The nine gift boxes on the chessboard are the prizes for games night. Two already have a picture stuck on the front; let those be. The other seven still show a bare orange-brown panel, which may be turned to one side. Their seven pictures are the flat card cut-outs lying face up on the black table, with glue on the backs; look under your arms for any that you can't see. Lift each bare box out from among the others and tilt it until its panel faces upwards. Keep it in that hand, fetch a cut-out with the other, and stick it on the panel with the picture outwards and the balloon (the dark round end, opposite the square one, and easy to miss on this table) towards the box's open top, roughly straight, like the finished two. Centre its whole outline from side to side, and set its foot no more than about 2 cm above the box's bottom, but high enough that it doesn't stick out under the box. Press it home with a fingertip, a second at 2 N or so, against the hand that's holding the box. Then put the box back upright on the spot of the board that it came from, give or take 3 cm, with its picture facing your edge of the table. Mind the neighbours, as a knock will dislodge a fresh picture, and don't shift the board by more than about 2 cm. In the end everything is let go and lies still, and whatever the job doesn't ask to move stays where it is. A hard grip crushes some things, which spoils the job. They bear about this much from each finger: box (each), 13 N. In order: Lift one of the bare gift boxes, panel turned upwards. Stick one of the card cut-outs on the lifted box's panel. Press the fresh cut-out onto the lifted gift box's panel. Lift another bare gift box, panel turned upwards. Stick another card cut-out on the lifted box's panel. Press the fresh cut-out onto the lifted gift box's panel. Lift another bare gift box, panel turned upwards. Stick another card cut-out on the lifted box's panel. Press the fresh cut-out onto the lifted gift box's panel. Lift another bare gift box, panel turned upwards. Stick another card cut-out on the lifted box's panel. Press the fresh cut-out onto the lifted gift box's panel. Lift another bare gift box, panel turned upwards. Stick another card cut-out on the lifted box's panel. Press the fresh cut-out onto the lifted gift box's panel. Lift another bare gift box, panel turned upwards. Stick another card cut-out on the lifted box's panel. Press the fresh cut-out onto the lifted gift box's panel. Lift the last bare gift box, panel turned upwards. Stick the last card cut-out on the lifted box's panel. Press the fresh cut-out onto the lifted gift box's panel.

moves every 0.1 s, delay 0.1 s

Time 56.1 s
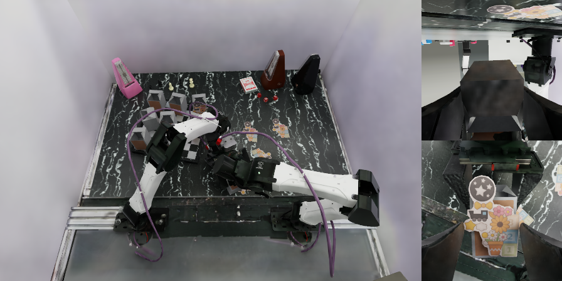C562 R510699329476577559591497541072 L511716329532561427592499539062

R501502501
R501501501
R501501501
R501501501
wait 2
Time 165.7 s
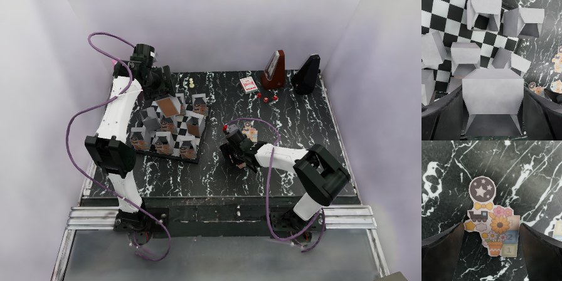C562 R517734359476583551591500542072 L451677400517586547596475511062

R498496504 L528503462487496491500
R499497503 L528502460486495491500
R500497502 L531503455483494490500
R501488500 L533503451481494490500
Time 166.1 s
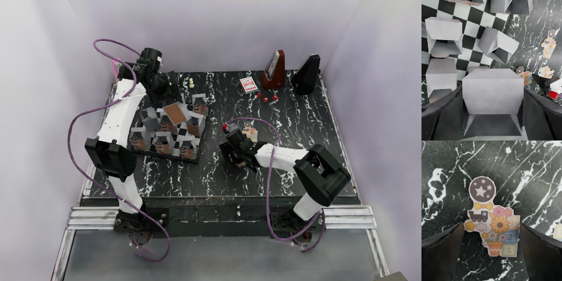C562 R517733360475581552591501542072 L458677392522589540594470514062

R501479498499499500500 L534504448480494490500
R501472496498498500500 L530504450480494490500
R501462496498497500500 L526505451480493491500
R501455495497496500500 L524504452480493492500
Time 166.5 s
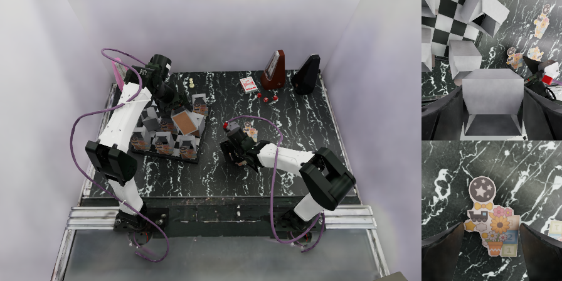C562 R516728360473580553590502543072 L468678379529592527591464523062

R503453494497495499500 L524504451480493492500
R505466493496495498500 L518503462484495494500
R509469491496496498500 L516504463483495495500
R512470489496495497500 L515504463483495495500
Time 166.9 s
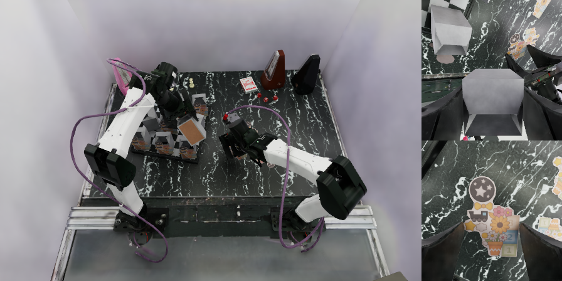C562 R515713360469578554589504545072 L474679368535593515587462532062

R512461489497495498500 L517506458480495495500
R508464492498496499500 L514505463483495496500
R508462491499496499500 L514503464483495496500
R510465487498495498500 L514503464482495496500
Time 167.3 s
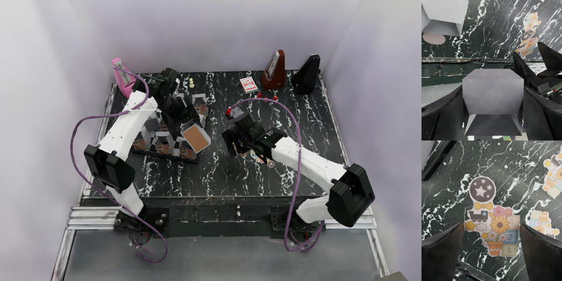C562 R517702359466577554588505548072 L478680361538592505584463539062

R511462485498495498500 L515504460480495496500
R509467487498496498500 L513504465482496497500
R509465485499496499500 L512503466481496498500
R509466482499495498500 L512502466481495498500
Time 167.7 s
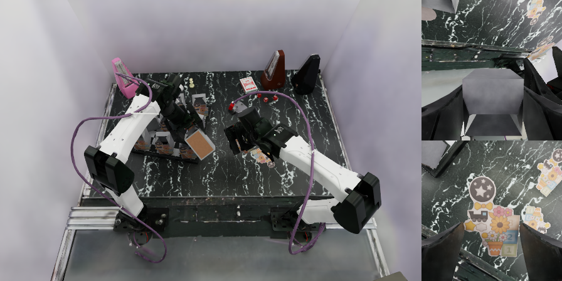C562 R518692356464576555586505550072 L481681354541591496582465545062

R508462479499494498500 L514503463479495497500
R506468483499495498500 L512504467481496498500
R505467481499494498500 L512502468481495498500
R504470477499494497500 L513500469480495498500
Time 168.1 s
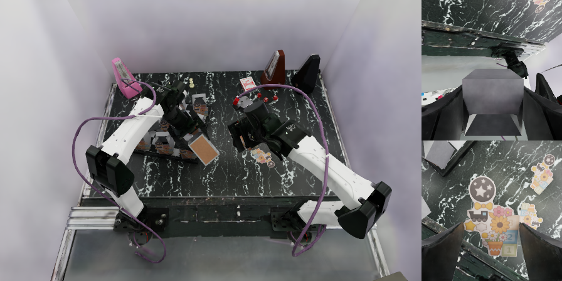C562 R520681354462573556585504552072 L484683348544589486579469552062

R504465473499493497500 L515502466478495498500
R504472478500494497500 L513500470481496498500
R504471476501494497500 L513501471480495499500
R503473473501494496500 L514501472479494499500
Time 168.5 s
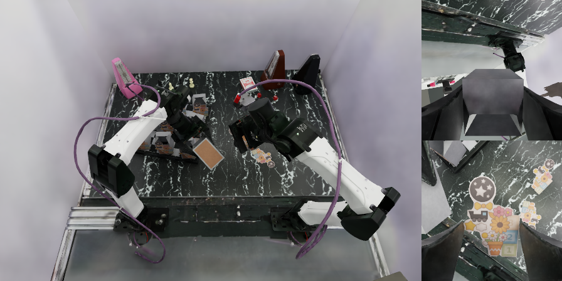C562 R520669348458571556582504557072 L488683342548585477576473559062

R501470469502494495500 L515502469477494499500
R493472467502493497500 L515503470477495500500
R488479466502493497500 L514502472478495501500
R484487466501494498500 L512502476480495502500
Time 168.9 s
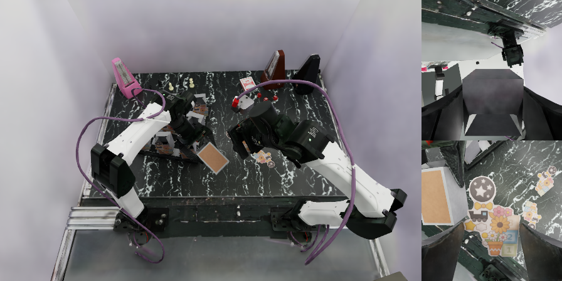C562 R516659339452569555576501565072 L492684336550580467574481565062

R489493477500497498500 L509503480483496502500
R490499482499499497500 L507505482484496503500
R491504486498500497500 L506505484486497503500
R489506485498499496500 L505505485486497503500
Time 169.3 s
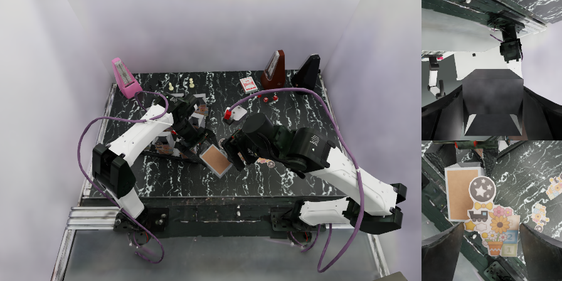C562 R511656330447568551570501571072 L494684333551577462572486568062

R488507485498498496500 L505505486487498503500
R491507490498500496500 L504505486488498503500
R493507493498501496500 L504505487489498503500
R495507494498501496500 L503506488489499503500
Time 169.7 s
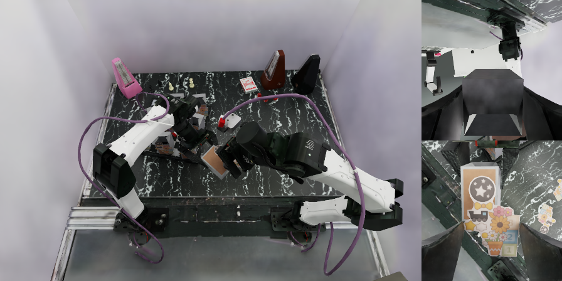C562 R508657325445568549567501574072 L495684332552576460571488570062

R495508494498501495500 L502505489490499503500
R495509494498500495500 L502504490490499503500
R495509494498500495500 L501504490491499503500
R496509496499501495500 L501505490491499503500
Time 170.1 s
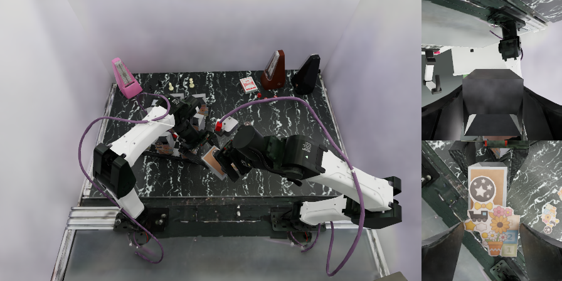C562 R506658322445569547566501575072 L496684331552575459570490570062

R497508498499502495500 L500505492493500503500
R498508500499502495500 L499503495495500502500
R499508501499502495500 L499501498
R500507501499502496500
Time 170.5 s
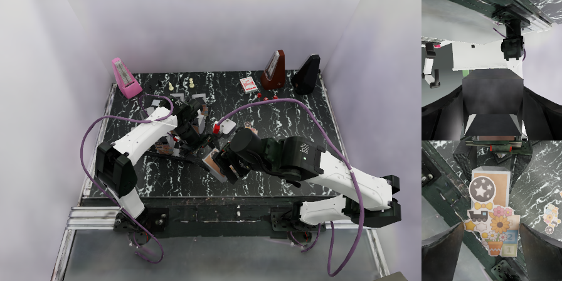C562 R505658321445569547566501576072 L496685329550573454570496571062

R500506501499502496500
R500506501499502496500
R500506501499501496500
R501503500499501497500
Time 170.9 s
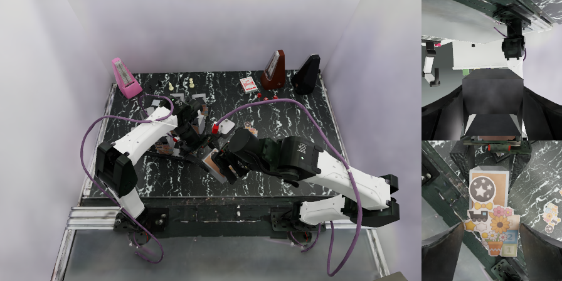C562 R505660322447570547566500575072 L496685329550573453570497571062

hold
R501496500
R500496500
hold
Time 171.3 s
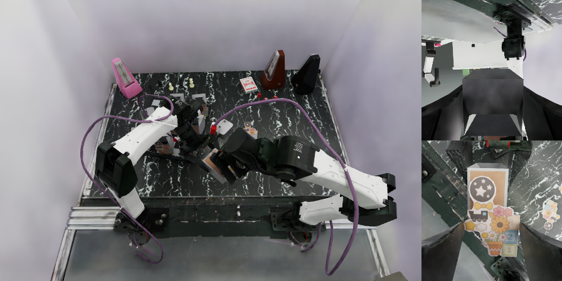C562 R505660322449572547567499574072 L496685329550573453570497571062

hold
hold
R492501505500500499500
R485503509500501498500
R478507513499502497500
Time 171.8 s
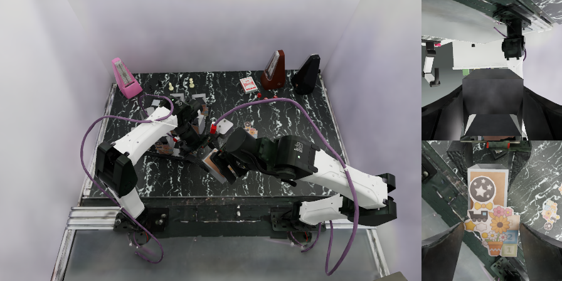C562 R504660322449572547567499574072 L496685329550573453570497571062

R478512515499502495500
R481511514499502496500
R486506512
R491504511500502499500
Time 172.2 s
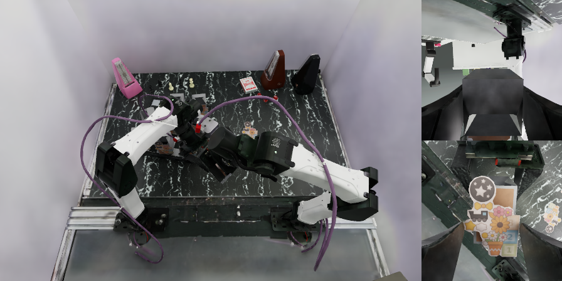C562 R498664324453576546567497574072 L496685329550573453570497571062

R494504510500502499500
R494506510499502498500
R494508509
R496506508
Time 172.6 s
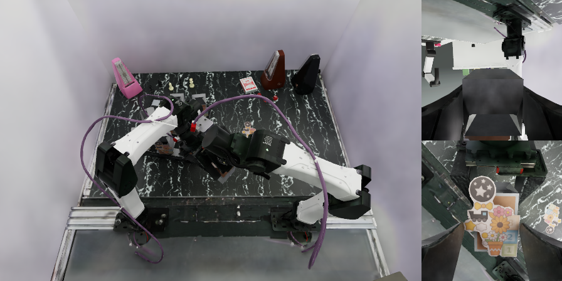C562 R496665326455577546568496574072 L496685329550573453570497571062

R498507506500501498500
R499507506499501498500
R499509506
R500508506
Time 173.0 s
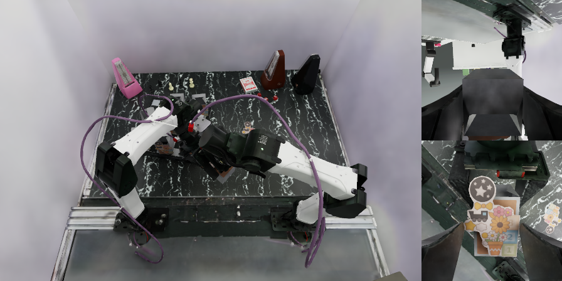C562 R495667327456578545568495573072 L496685329550573453570497571062

R500506505
R501505504
R500505504
R500505504
R500505504
R500505504
R500505502
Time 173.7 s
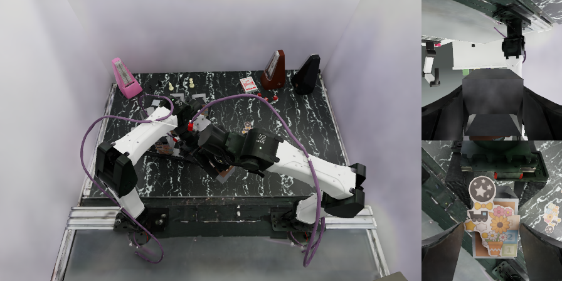C562 R495667328458578546569495572072 L496685329550573453570497571062

R499505501
R498504500
R498501500
R498500499
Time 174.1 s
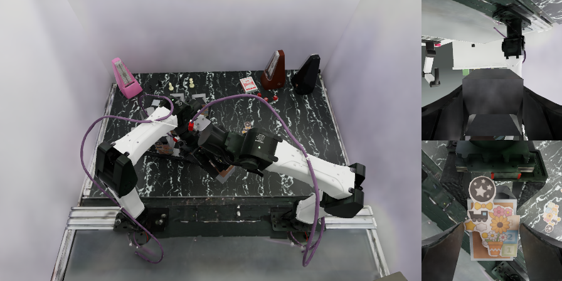C562 R495668328459579546569495572072 L496685329550573453570497571062

hold
hold
hold
hold
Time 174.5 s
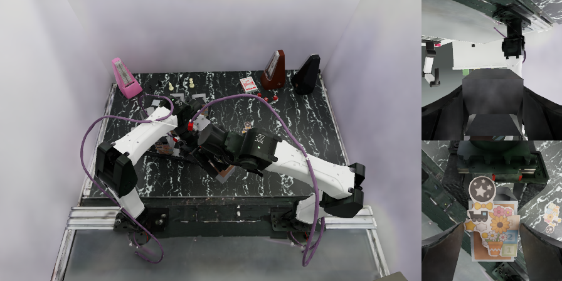C562 R495668328458579545569495572072 L496685329550573453570497571062

R500500500500500499514
R500500500500500499511
R500500500500500499508
hold
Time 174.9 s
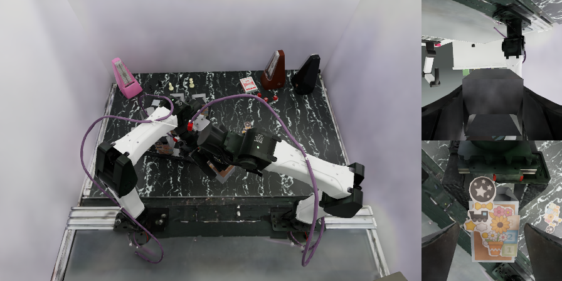C562 R494669328458579545569495572083 L496685329550573453570497571062

R501498499
R502498499
R502491499501500503500
R502483498502500505500
R505479499503500506500
R507474501503501508500
R518475510503505508500
